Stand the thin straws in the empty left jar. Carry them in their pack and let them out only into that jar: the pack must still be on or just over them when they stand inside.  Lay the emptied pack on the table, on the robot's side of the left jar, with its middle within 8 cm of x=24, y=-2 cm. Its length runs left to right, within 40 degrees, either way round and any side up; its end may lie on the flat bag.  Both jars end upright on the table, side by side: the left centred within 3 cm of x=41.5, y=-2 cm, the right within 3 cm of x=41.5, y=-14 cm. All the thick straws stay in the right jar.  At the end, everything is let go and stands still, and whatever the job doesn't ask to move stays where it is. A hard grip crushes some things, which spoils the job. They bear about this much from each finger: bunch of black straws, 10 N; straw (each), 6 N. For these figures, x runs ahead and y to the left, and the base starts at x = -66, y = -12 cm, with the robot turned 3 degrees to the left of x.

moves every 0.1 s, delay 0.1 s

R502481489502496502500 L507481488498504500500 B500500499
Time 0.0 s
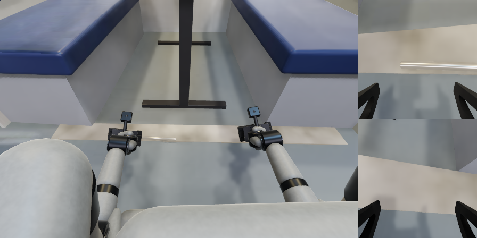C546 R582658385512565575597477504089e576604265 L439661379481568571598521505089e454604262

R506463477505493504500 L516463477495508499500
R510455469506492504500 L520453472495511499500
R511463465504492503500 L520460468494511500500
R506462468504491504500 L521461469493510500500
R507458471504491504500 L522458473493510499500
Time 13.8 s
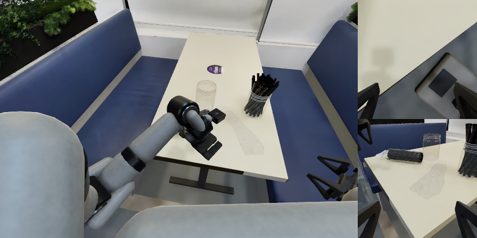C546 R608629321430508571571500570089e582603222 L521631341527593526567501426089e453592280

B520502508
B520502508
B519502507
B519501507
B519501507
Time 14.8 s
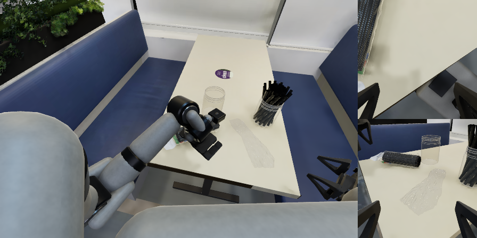C546 R608629321430508571571500570089e582603222 L521631341527593526567501426089e453592280

B520502507
B520501507
B519501507
B519501507
B519501507
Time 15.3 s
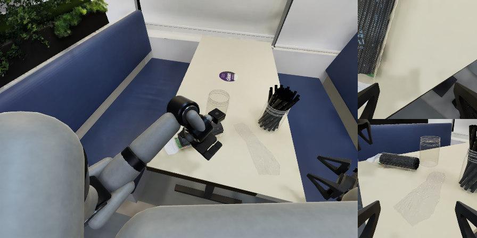C546 R608629321430508571571500570089e582603222 L521631341527593526567501426089e453592280

B519502507
B519502508
B519502508
B520501508
B520501507
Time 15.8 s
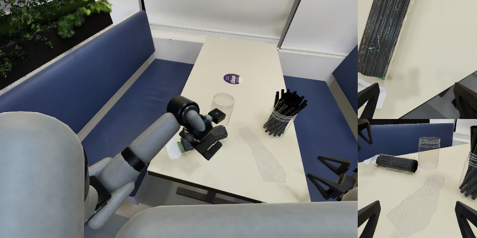C546 R608629321430508571571500570089e582603222 L521631341527593526567501426089e453592280

B520501507
B520501507
B519502507
B519502507
B519502507
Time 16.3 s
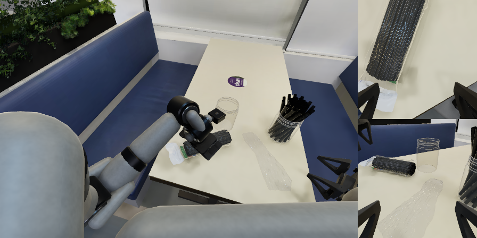C546 R608629321430508571571500570089e582603222 L521631341527593526567501426089e453592280

B519501507
B519501507
B519501507
B519502507
B520502507
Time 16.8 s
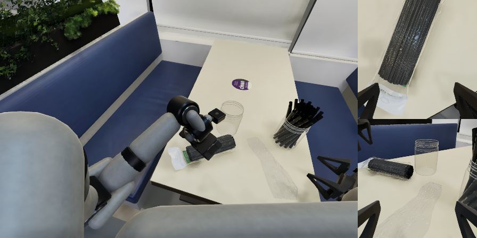C546 R608629321430508571571500570089e582603222 L521631341527593526567501426089e453592280

B520502507
B520501507
B520501507
B519501507
B519501507
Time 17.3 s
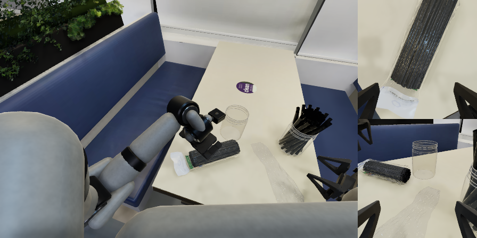C546 R608629321430508571571500570089e582603221 L521631341527593526567501426089e453592280

B519502507
B514501505
B510501503
B505501502
hold
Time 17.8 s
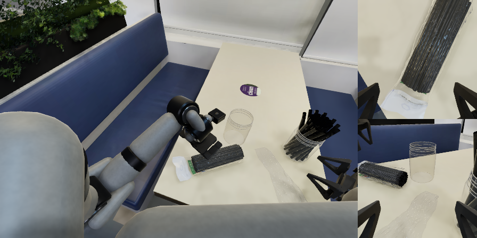C546 R608629321430508571571500570089e582603221 L521631341527593526567501426089e452592281

hold
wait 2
L504506499501506497500
L509513498503513494500
L503519499504516494500
L499517504505514495500
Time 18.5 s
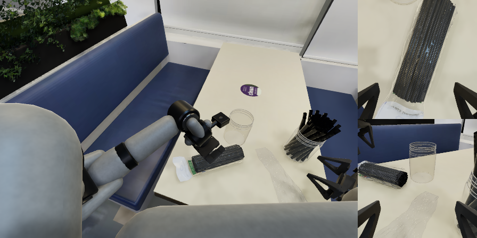C546 R608629321430508571571500570089e582603222 L526634340537590524557498418089e446585283

L502518502505515494500
L506519500504516493500
L501527499503514495500
L498533501503511496500
L497531499501507497500
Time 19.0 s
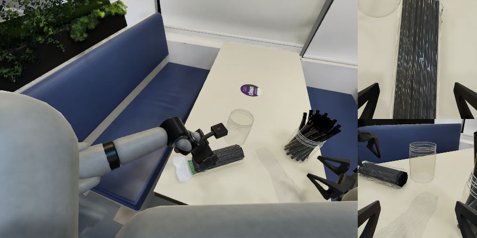C546 R608629321430508571571500570089e582603222 L529645340552583520534501406089e439576285

L498525498
L501517496
L503512495
L504505496500500500484
L503502497500500500484
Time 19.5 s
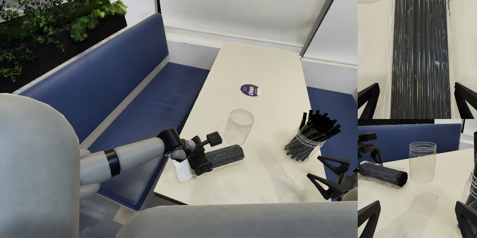C546 R608629321430508571571500570089e582603222 L527654341554582519531501405082e439578283

L502501497500500500492
L501501498
L501501497
L501501498
L501500498499500500490
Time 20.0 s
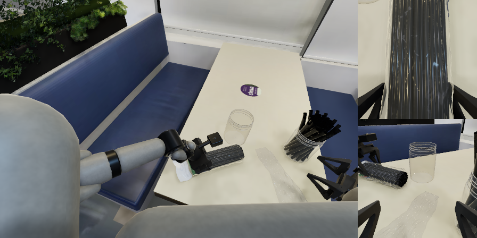C546 R608629321430508571571500570089e582603222 L528655340554582519531501405073e440578283

L501499499500500500490
L499499500500500500494
L499500499
L499499500
L500499500
L500496500
L500492500
L500482500500500497500
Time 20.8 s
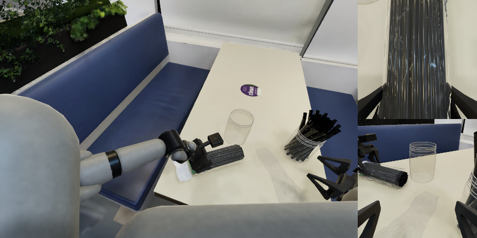C546 R608629321430508571571500570089e582603222 L528655340554582518531501405065e439578283

L500473501501500494500
L499466503503500493500
L498461507504500493500
L499473507503500495500
L499486507
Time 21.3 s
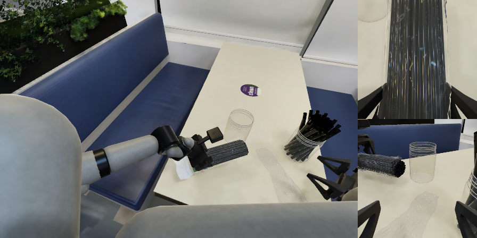C546 R608629321430508571571500570089e582603222 L528642339562576519530500405065e434575281

L500495504
L500495503
L500495503
L500495503
L500496503
L500496503
L500496502
L500497501
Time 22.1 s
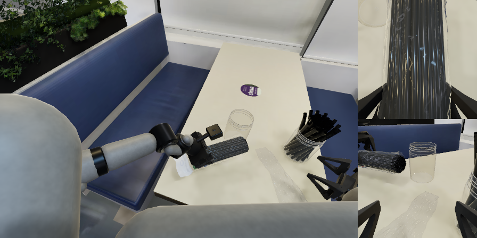C546 R608629321430508571571500570089e582603222 L528642339562576520530500405065e433574281

hold
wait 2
L500492501503503502500
L500484501506506504500
L502474502510510507500
L503471500511513509500
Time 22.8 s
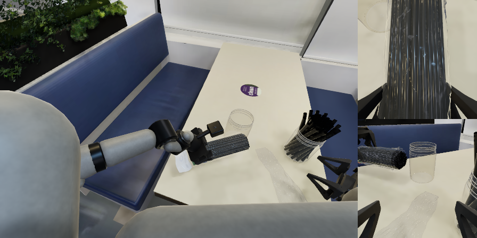C546 R608629321430508571571500570089e582603222 L528636341560577522524509403065e433570283

L503470503512514510500
L502470507513514510500
L504471508513514509500
L506471508512514509500
L508472510512514509500
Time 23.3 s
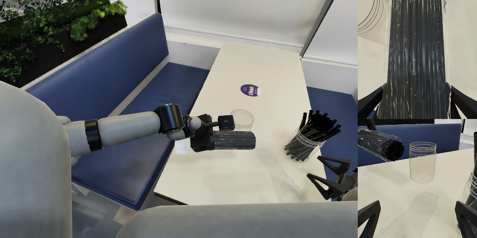C546 R608629321430508571571500570089e582603222 L529624344553581525500529404065e433558289

L511471511513515509500
L511472512513515509500
L510474514513514509500
L510475516513514509500
L511476516513514510500
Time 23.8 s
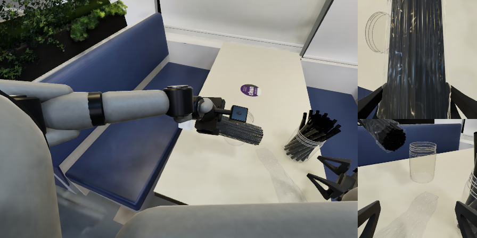C546 R608629321430508571571500570089e582603222 L533610350547583530472547416065e437546294

L512477516513514510500
L512477517513514509500
L512478516513514509500
L512479517513514510500
L514481516513514510500
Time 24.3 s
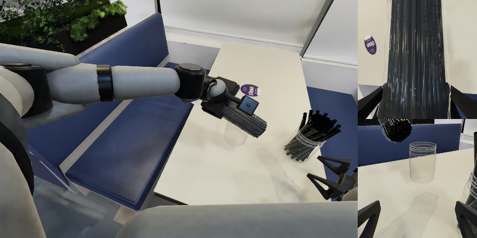C546 R608629321430508571571500570089e582603222 L539598360542582539443557440065e443535299

L514481516513513509500
L515483514512513509500
L514484514512514510500
L515486513513514510500
L516487512513513509500
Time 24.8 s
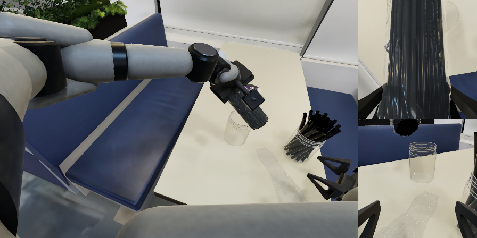C546 R608629321430508571571500570089e582603222 L545589367539580546425556466065e450528301

L517490510513514509500
L517491510513514509500
L517493509513514509500
L517495508513514509500
L517498506513514509500
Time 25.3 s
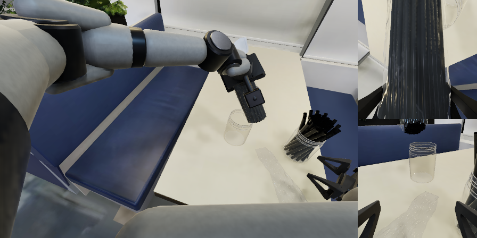C546 R608629321430508571571500570089e582603222 L553585373538575554412547497065e459524303

L517499505513513509500
L516501504513514509500
L515502502512514508500
L509501502507508505500
L507502501507507505500
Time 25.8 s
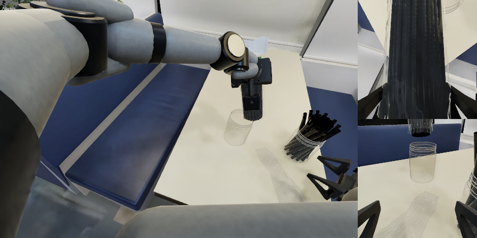C546 R608629321430508571571500570089e582603222 L559585376540570559408531525065e466522304

L507502502509509506500
L507504501508510506500
L508503501509510506500
L507502502512512507500
L505503500508509506500
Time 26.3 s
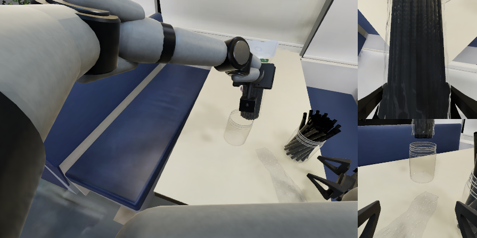C546 R608629321430508571571500570089e582603222 L563586377543564563412514545065e470521305

L504501500508509506500
L503500501511512507500
L502501500508509505500
L500501501503503502500
hold
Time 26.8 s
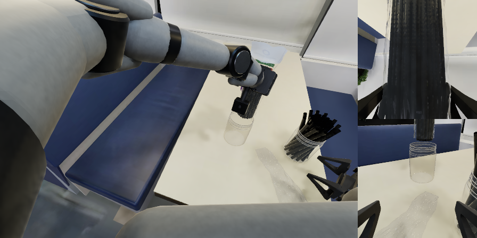C546 R608629321430508571571500570089e582603222 L564587377546561564418502557065e473519304

hold
hold
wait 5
L499506501499500500500
L497514502
L497524501
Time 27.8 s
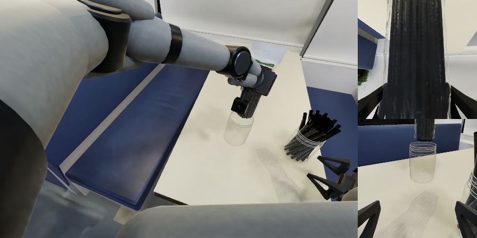C546 R608629321430508571571500570089e582603222 L564588378546561564418501557065e473520304

L499531499
L501535498
L502536498
L501531497
L502531497
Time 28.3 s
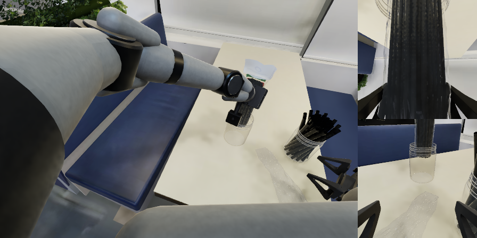C546 R608629321430508571571500570089e582603222 L562605378545562564418501557065e476530306

L503529498
L502530498
L502518497
L502513498
L503512498
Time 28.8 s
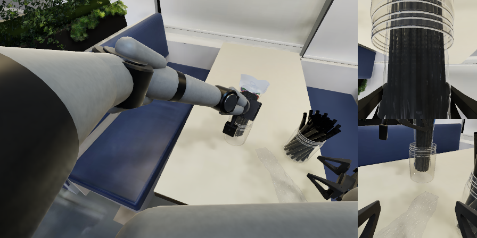C546 R608629321430508571571500570089e582603222 L563615378545562564418501557065e478537307

L501515498
L501514497
L502510499
L502508498
L501508498
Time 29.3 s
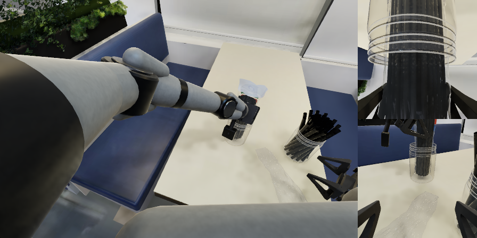C546 R608629321430508571571500570089e582603222 L563621378545562564418501557065e479541307

L501509498
L501509499
L502506497
L502502497
L502500498
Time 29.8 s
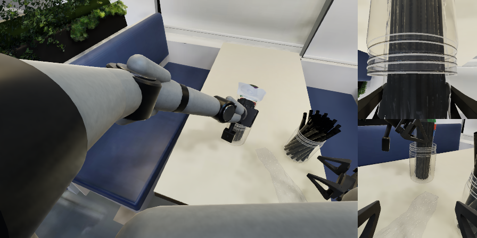C546 R608629321430508571571500570089e582603222 L563624378545562564418501557065e480543307

L501500498
L501500498
hold
hold
hold
hold
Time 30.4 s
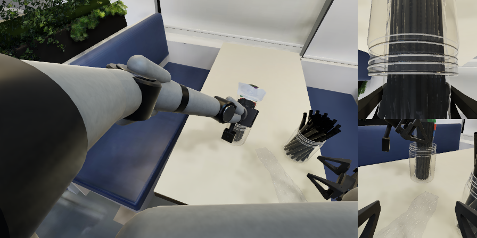C546 R608629321430508571571500570089e582603222 L563624378546562564418501557065e480543307

hold
L500499500499500500506
L500499500499500500506
hold
hold
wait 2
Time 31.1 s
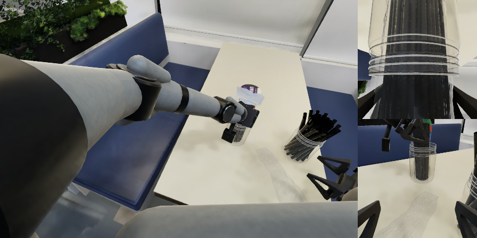C546 R608629321430508571571500570089e582603222 L563624378546562564418502557070e480543307

L500484500504500497500
L501468500509499493500
L499470503509499494500
L495471506510499495500
Re506495495 L495466505512499494500
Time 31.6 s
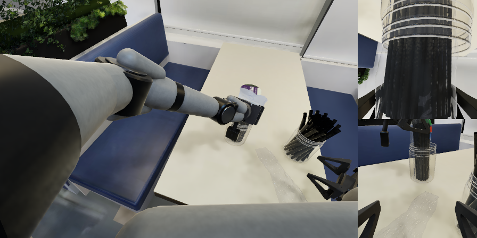C546 R608629321430508571571500570089e582603221 L565615377551552569418504558070e476540307

Re507494495 L497471502509499495500
R489504509498506499481 L498473503506499497500
R478510517497511499481 L497471503506499498500
R469514521496512500491 L498464504507500497500
R483510511497508501500 L498475503505500498500
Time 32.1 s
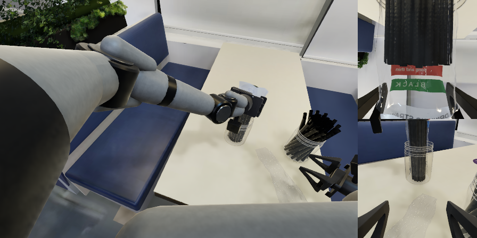C546 R600632327438512577578500563069e579604219 L564601377554539575418503558070e472534306

R483509511497509500500e477507499 L497473504502499499493
R480511517496512499500e471508500 L498465503501499500493
R471512521497513500500 L500455504
R483508512498508500500 L499469504
R484508512497509500500 L498472503501499500495
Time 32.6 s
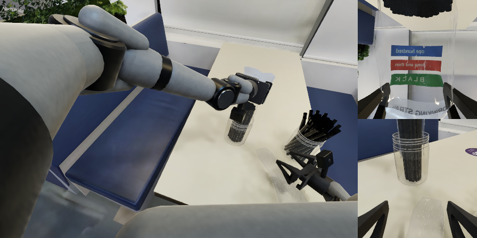C546 R590636334450516585586501551069e568607218 L564588378555537575419502558064e469526305

R480511517496512499500 L497468502500499500495
R470512521497512500500e471505505 L498457503
R484507511498508500500e479503504 L499468503502499500506
R485507512497509500500 L498472502
R480509517496512499500 L499468500
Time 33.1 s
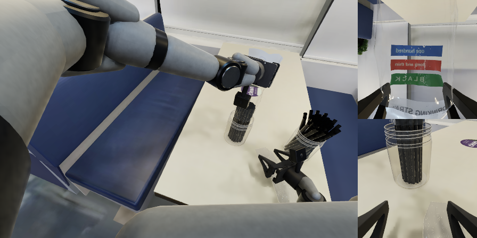C546 R581641342464522591593501536069e559609219 L564574378554537576418503557063e467517302

R472510520497512500500 L499459502e492481493
R485506513498509499500 L500467503e494487495
R489505510498507499500 L497479502
R489505510498507499500 L497482501
R485504511499506500500 L499477501
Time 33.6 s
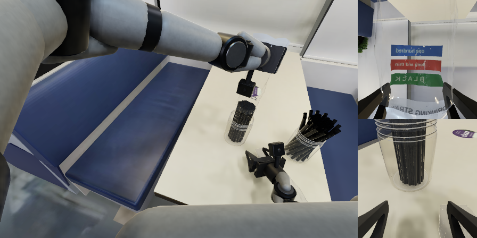C546 R570646349480527594598500521069e552611222 L563562378554538575418502557063e465511300

R491505508498506500500 L501478501
R493506506498505500500 L499485500
R493504505499504500500 L499488500
R494503504499503500500e503499502 L500487500
R494503503499503501500e505499501 L500487500
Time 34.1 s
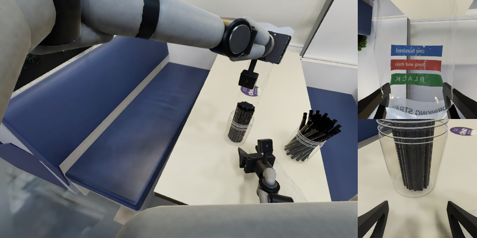C546 R567648352487529595599500514069e549611225 L563556378553537576418502557063e465508299

R494504503498503500500 L500488500
R493505503498503500500 L500488500
R496503502 L501491500
R498502500 L501493499
L500495499
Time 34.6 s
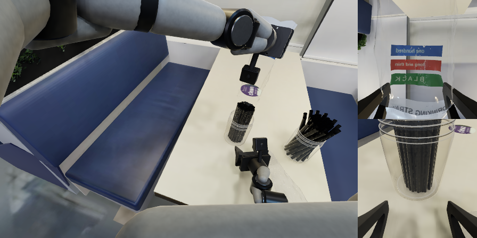C546 R564649354490530595599500510069e549611226 L563553378553537576418502557063e464507298

R499502499 L500496499
R499502499 L500496500
R499502499 L501496500
L501496500
L500497500
hold
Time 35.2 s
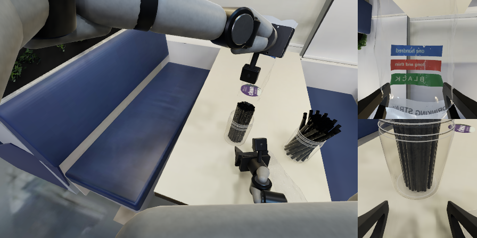C546 R564649354491530595600500510069e549612227 L563552378553537576418502557063e464506298

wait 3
R499506513 L499499499497498499500
R497513526 L498499498494495497500
R497506524 L498498499496495498500
R501493524503500500500 L496500499494492497500
R504493526 L493501498489488495500
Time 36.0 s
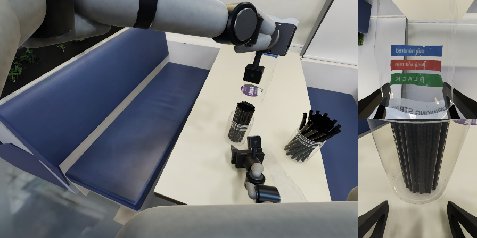C546 R563654361490532594599501510069e550613235 L563552377550541577414509551063e464506297

R508496530 L492499496487486493500
R514492532 L490500497487486493500
R516492532 L488502496487486494500
R514492532 L489501496487486493500
R513492532 L489502495486486493500
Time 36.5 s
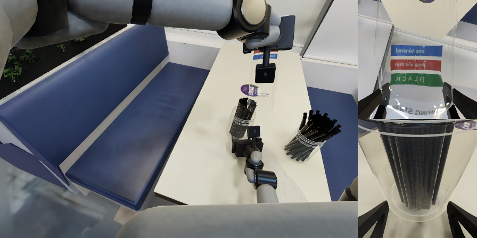C546 R567656374491533594600500509069e552613246 L559552374539552576408527529063e462506297

R513491532 L487503495486485493500
R508486507502496500500 L486504494486485494500
R503481482502494500500 L487505493486486494500
R506486465501493500500 L486506493487486493500
R508498459498493501500 L485507493487485493500
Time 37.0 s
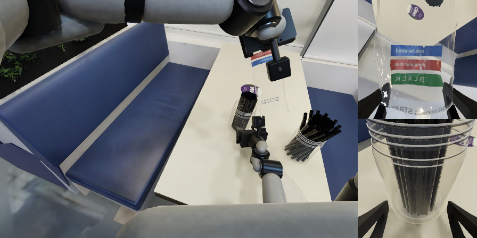C546 R571649378487529595599500514070e555612251 L554553370529565570409542499063e459507297

R516498462499494500500 L485509493486485494500
R520495468500493499500e518497471 L486509493486486494500
R523496469500493499500e520496474 L486512492486486494500
R523495470501493499500 L486515491486486494500
R522495471501493499500 L486518491485486494500
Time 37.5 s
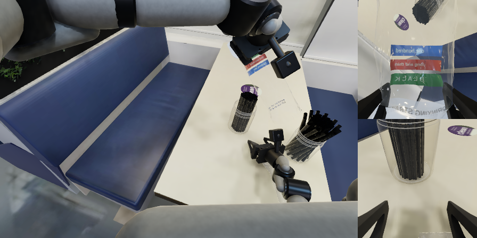C546 R582649360477531592597501523070e562612235 L548558364522578559420549466063e455511298

R521495471501492500500 L486520491485486493500
R522493471501492499500 L485523492486486494500
R522494471501492499500 L486526491486486494500
R521495471501493499500 L487529491485486494500
R522496471501493499500 L488531490485486494500
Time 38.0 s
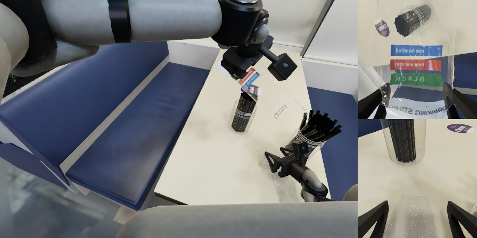C546 R594648346468530590594501533070e568610227 L543569360520587545437547438063e452517300

R522498470500493500500 L487534491485485494500
R524497471500493500500 L489537491485486493500
R525496476500492499500 L490538492486487493500
R526496479500492499500 L491538493487487494500
R518495488500494499500 L494526495491491496500
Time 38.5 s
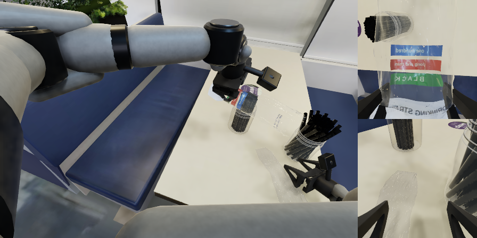C546 R608649333459531586590502543070e575607223 L537586355522593528459535416063e450528302

R519494493501494499500 L495526496491491496500
R524492495502493499500e516496515 L494531496489489495500
R524493496501495499500e513497513 L494529496490490496500
R524492501501495499500 L495531495489490496500
R527492503502493499500 L497531496488488494500
